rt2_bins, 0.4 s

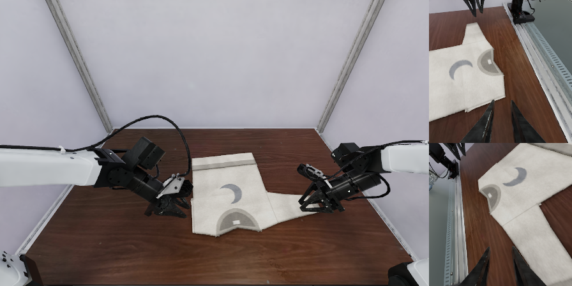R 222 -261 89, -5 73 -68, 86 -32 -41, 34. L 191 90 109, -17 -74 -65, -98 22 0, 26. Camera -79 6 575, 77 0 -63, 0 -100 0

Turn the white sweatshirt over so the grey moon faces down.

0 119 156 114 132 95 187 166 124 112 112 127 129 133 183
